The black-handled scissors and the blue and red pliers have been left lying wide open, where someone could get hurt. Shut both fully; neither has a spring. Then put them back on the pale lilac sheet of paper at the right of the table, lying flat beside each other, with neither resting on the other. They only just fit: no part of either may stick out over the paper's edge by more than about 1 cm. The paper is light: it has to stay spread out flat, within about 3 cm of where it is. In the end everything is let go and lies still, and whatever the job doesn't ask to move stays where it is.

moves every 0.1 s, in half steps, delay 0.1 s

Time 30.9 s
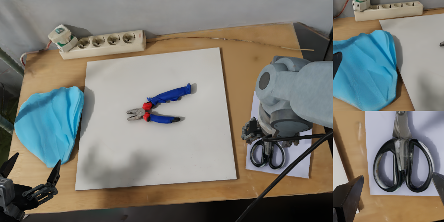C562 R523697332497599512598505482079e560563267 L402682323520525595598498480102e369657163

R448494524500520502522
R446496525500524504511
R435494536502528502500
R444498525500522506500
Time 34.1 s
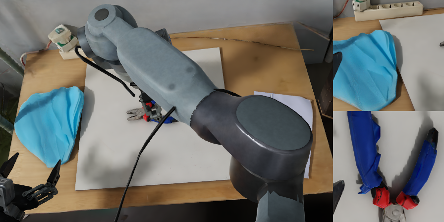C562 R465705361511599505524503403101e514621291 L402682323520525595598498480102e369657163

R496502502
hold
hold
hold
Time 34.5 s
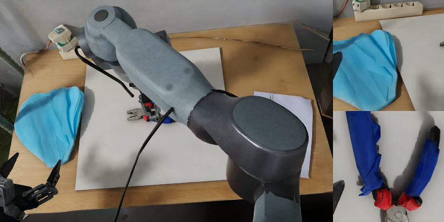C562 R465705361511599505523502403101e513622291 L402682323520525595598498480102e369657163

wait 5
R502504500
R504510502500502500500
R504510500
R502512500500504500500
R500512500
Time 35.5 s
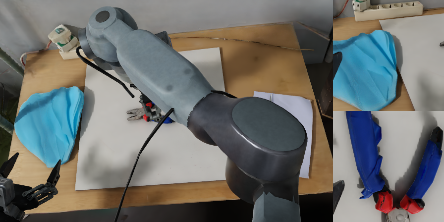C562 R465707362511599506522503403101e512622291 L402682323520525595598498480102e369657163

R500512498
R502512498
R500514498500502500500
R500512498
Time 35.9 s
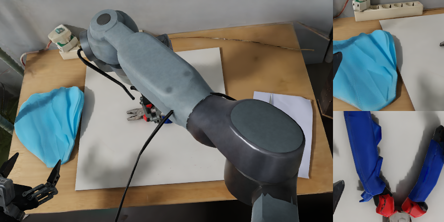C562 R465709362511599506521503402101e512624291 L402682323520525595598498480102e369657163

R500512498
R502514498e496516494
R502512498e498516494
R498512494
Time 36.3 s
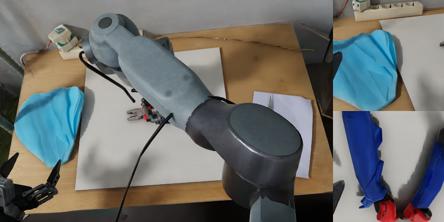C562 R466711362511599506521503402101e511625290 L402682323520525595598498480102e369657163

R498514498
R500512498
R500510498
R500508500
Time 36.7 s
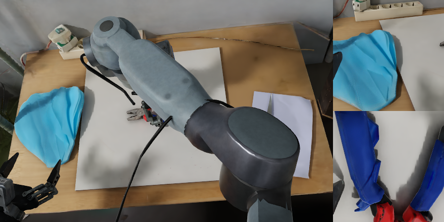C562 R465713362511599506521503402101e510627290 L402682323520525595598498480102e369657163

R500510498
R502508498
R502510498
R502512498
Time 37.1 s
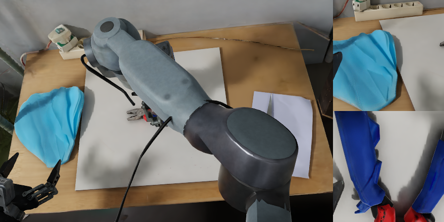C562 R465714362511599506521503402102e510627290 L402682323520525595598498480102e369657163

R500500500
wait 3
R502498500
R502492500
R500490500500500500485
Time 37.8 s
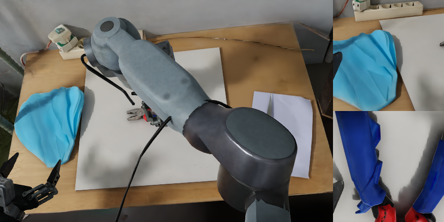C562 R465714362511599505521503402102e510627290 L402682323520525595598498480102e369657163

R500490500500500500485
R504492500500500500474
R506490501500500500482
R506492505502500500470
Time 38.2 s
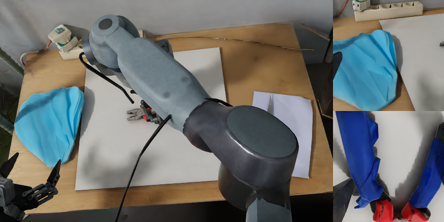C562 R465712362511599505521503402080e510626290 L402682323520525595598498480102e369657163

R506494501502500500477
R504496500500500500475
R504500496498502500485
R502500498498502500487
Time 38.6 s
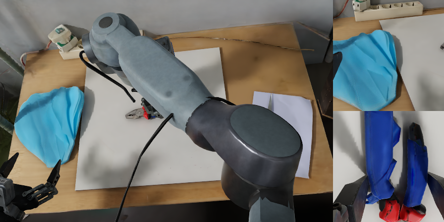C562 R466711362511599506521504402057e511625290 L402682323520525595598498480102e369657163

R502500498498500500487
R502500498500500500487
hold
hold
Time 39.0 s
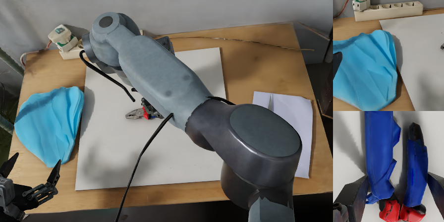C562 R466711362511599506521504402057e511625290 L402682323520525595598498480102e369657163

hold
hold
R504470500
R506438500
R526432500502486502490
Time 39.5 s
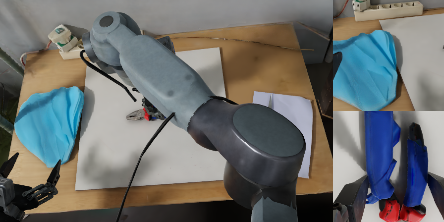C562 R467706361511599504520502402057e515623290 L402682323520525595598498480102e369657163

R550448496504470500490
R544478492502478498490
R537488489500476500490
R545492484500466502490
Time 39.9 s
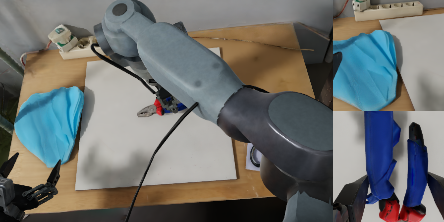C562 R475700360510599506535503406057e525618290 L402682323520525595598498480102e369657163

R548494494502480500490
R541496489502478500490
R545496484502466502490
R547498488500478500490e548510474
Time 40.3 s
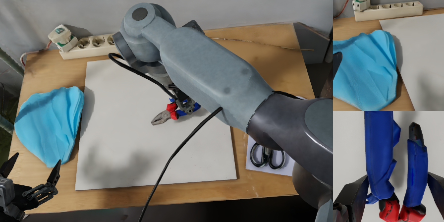C562 R486699357508599509555503416057e536618285 L402682323520525595598498480102e369657163

R543498488500476500490e542512472
R543496484500466504490
R545496490502478502490
R543496490502478502490
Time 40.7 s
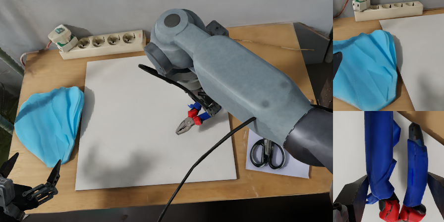C562 R497700354507599509568502426057e547618279 L402682323520525595598498480102e369657163

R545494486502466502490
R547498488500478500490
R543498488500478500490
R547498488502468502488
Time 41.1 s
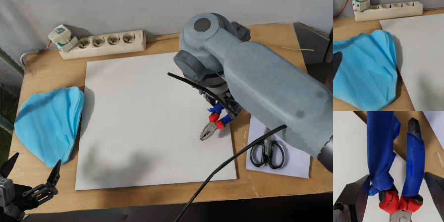C562 R504699352504599511581503442046e556616273 L402682323520525595598498480102e369657163

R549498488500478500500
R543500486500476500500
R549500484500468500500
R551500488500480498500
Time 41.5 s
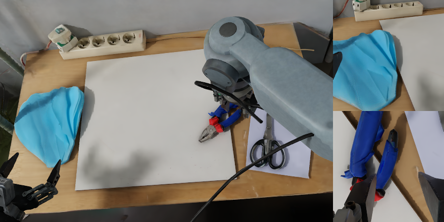C562 R516699350502599512591503459043e563614267 L402682323520525595598498480102e369657163

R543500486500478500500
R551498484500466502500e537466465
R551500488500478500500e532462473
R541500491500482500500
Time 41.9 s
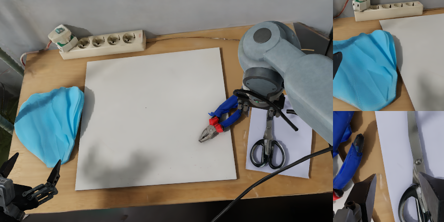C562 R526699347500599511597503474043e569606262 L402682323520525595598498480102e369657163

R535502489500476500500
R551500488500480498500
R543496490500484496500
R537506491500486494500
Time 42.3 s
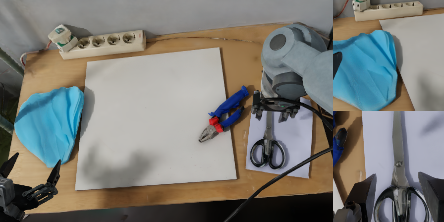C562 R532699345497599512599504488043e571590262 L402682323520525595598498480102e369657163

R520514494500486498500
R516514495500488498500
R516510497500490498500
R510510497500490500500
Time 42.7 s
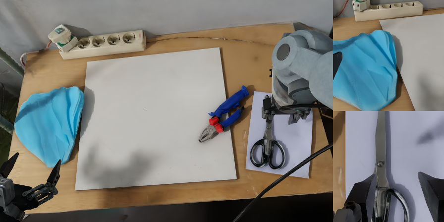C562 R535702344497599511600503497043e568580264 L402682323520525595598498480102e369657163

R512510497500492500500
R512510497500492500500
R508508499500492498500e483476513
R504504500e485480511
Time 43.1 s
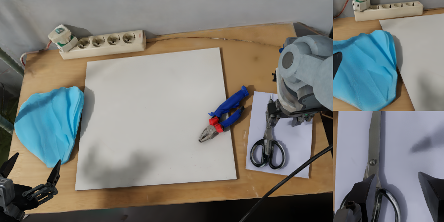C562 R536704344496599511600503502043e567578265 L402682323520525595598498480102e369657163

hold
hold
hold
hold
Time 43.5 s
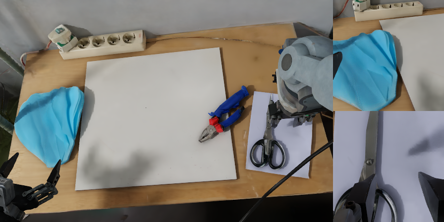C562 R537704344497599511600502503043e565575266 L402682323520525595598498480102e369657163

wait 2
R490472505500516500536
R483446507502530500536
R457452520504532500526
R438476523504532500508
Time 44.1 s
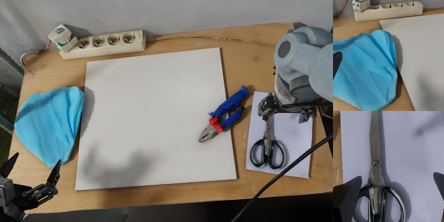C562 R534697345499599513599503485077e564573267 L402682323520525595598498480102e369657163

R453492514502518500500
R455498512500518500500
R445500517500530500500e513586509
R451498516502518502500
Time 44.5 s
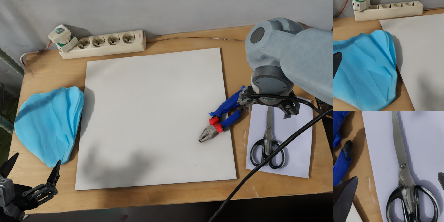C562 R524696349504599514595500468078e561577271 L402682323520525595598498480102e369657163

R449502514502522504500
R446502521502530500500e490586519
R445504513500520504500e491574513
R455506514500518504500
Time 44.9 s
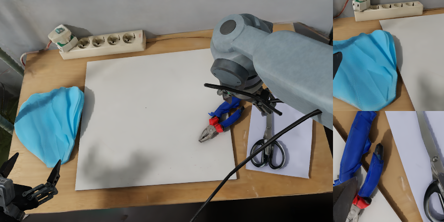C562 R514696352505599514589502454078e560591274 L402682323520525595598498480102e369657163

R463506517502522500500
R455506514502518500500e474546520
R472506506500512500500e487550507
R482516503500512502500
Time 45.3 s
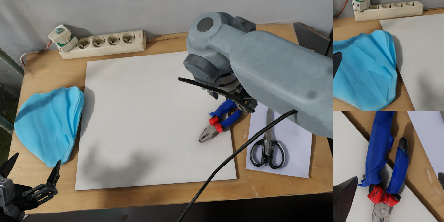C562 R508697354507599515582502443078e557599277 L402682323520525595598498480102e369657163

R488520505500514502500
R492520503500512500500
R492516501500510500500e494544497
R492514501500508500500e496550494
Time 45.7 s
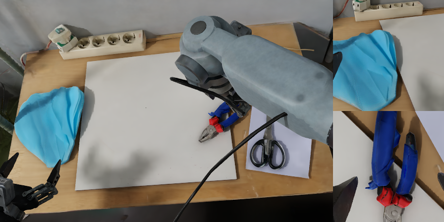C562 R507700356509598515578503437078e555604278 L402682323520525595598498480102e369657163

R490518499498508502500
R492514501500508502500
R496512500500508500500
R498508500e498520496
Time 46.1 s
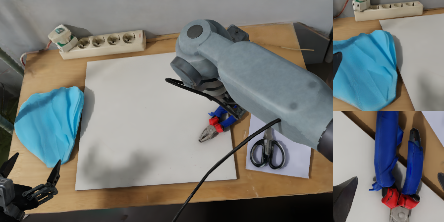C562 R505703355509598515574503433078e553610278 L402682323520525595598498480102e369657163

Re500518496
hold
hold
hold
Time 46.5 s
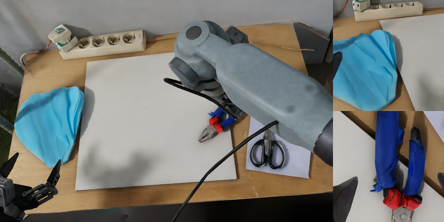C562 R505703355509599514573503432078e553612277 L402682323520525595598498480102e369657163

hold
R504506498
R506510496
R506508496
R506510498
R502514500e500522494
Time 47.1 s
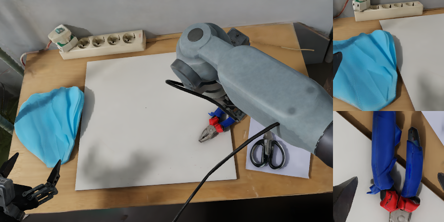C562 R506704355509599515573503432078e553613277 L402682323520525595598498480102e369657163

R502514498e499524492
R498514496
R498512500
R498510500
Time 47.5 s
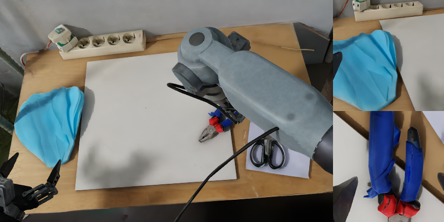C562 R506707355509599514573503432078e553616276 L402682323520525595598498480102e369657163

R498512500
R500514500
R502514498
R500514498e498518494
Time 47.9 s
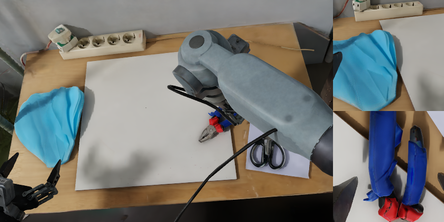C562 R506709355509599514573503432078e552617276 L402682323520525595598498480102e369657163

R500514500e496520494
R498512498
R500508500
R498508500
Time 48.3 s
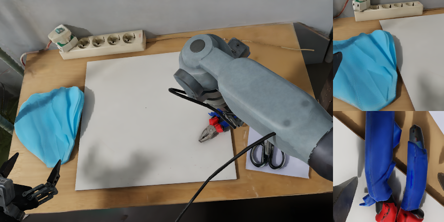C562 R506711355510599514573503432078e552619276 L402682323520525595598498480102e369657163

R498508500
R498508500
R500510500
R500500500
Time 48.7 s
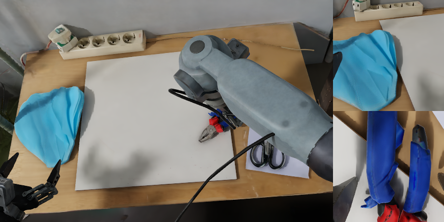C562 R506712356509598515573503432079e551620276 L402682323520525595598498480102e369657163

R500500500
hold
hold
R500496498500500500489
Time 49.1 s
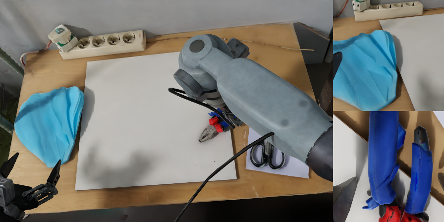C562 R506712356509598515573503432079e551620276 L402682323520525595598498480102e369657163

R500492498500500500489
R500494498500500500477
R500494500500500500482
R500496500500500500474
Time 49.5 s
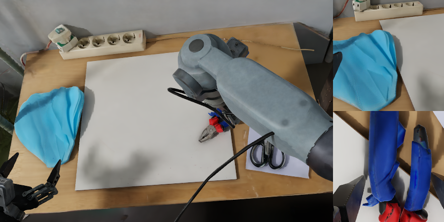C562 R506711355510598514574503432057e551620276 L402682323520525595598498480102e369657163

R498498502502500502482
R498498502502500502482
R498498500500500500482
hold
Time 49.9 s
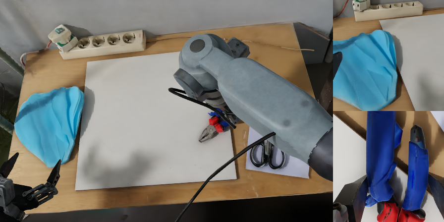C562 R506711355509598515574503432057e552619276 L402682323520525595598498480102e369657163

hold
hold
hold
R510458499500492500490
R522418496500484500490
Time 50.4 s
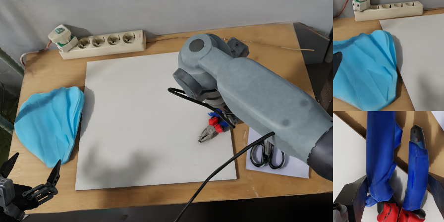C562 R506709354509599514575502434057e554618274 L402682323520525595598498480102e369657163

R548430496504480500490
R561466489504476502490
R570492476500476500490
R572494478500476498490
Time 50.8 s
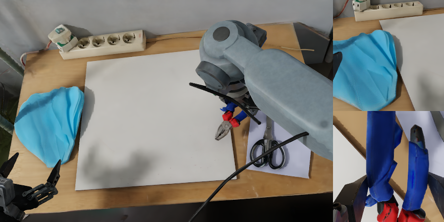C562 R515700353506598516584504445057e562613269 L402682323520525595598498480102e369657163

R569496480500474500490
R573498480500476500490
R575500480500476498490
R569500480500476498490
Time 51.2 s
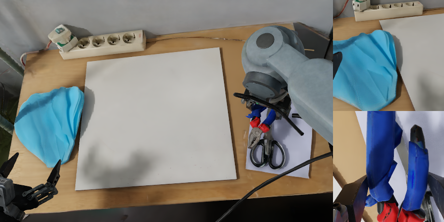C562 R531699349503598517593503464057e571609259 L402682323520525595598498480102e369657163

R561500483500480500490
R545500486500486500490
R535510489498488500490
R527516490498488500490
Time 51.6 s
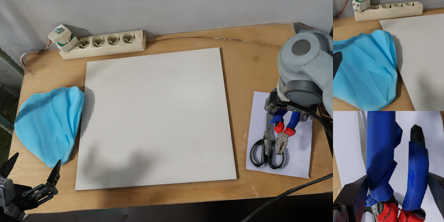C562 R539700346500598517597504475057e576606253 L402682323520525595598498480102e369657163

R536514493500490498490
R532510495500492496490
R526508496500494496490
R520506496500494498490
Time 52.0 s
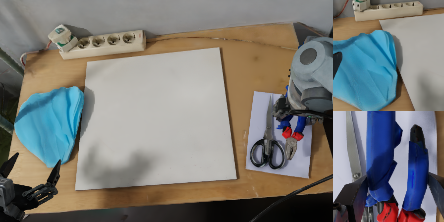C562 R543703345500599517598504482057e576596254 L402682323520525595598498480102e369657163

R516506497500494500490
R520506498500494498490
R518506499500494498490
R512504499
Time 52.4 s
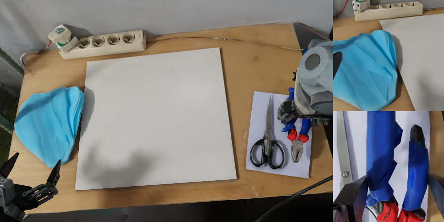C562 R546704344498599517599504487057e576591254 L402682323520525595598498480102e369657163

R508500501
R504498502e498488504
R502498504e498490502
R502498504
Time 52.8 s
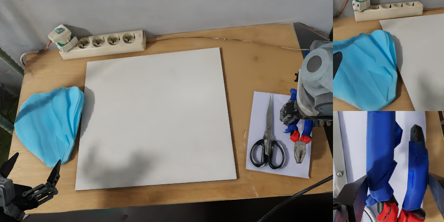C562 R546704344499599517599503487057e576589255 L402682323520525595598498480102e369657163

hold
hold
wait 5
R500512498
R502522498
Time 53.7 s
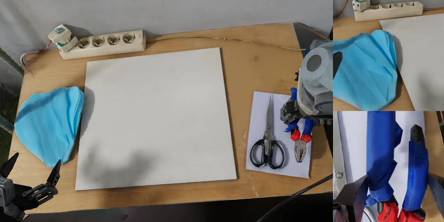C562 R546705344499599517599503487057e575589256 L402682323520525595598498480102e369657163

R502526496500498500490
R502522496e491486513
R502518498e487480517
R504514500
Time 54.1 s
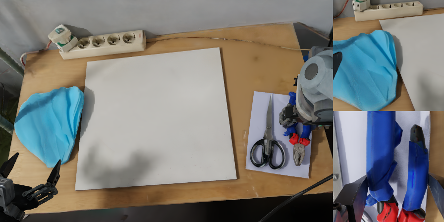C562 R546709344498599517599504489057e574589257 L402682323520525595598498480102e369657163

R504514500
R500512498
R502510498e489484515
R502506500500500498514e487476517
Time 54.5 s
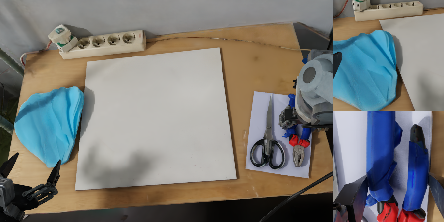C562 R546712343498599517599504488057e573587259 L402682323520525595598498480102e369657163

R504502502
R502500500500500500513
R501504494500500500505
R503504494e493484507
